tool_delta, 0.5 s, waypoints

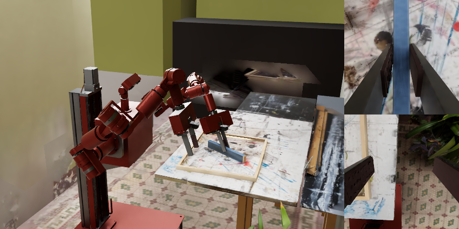R 82 644 1373, 29 95 -11, -33 0 -94, 71. L 253 769 1643, 32 87 -38, -76 -1 -65, 16. Base. Head 5 45. Camera 804, 0 34 94, 100 0 0

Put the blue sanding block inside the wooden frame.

R500500500500500500499 L500500500500500500530 B500500500 E500499
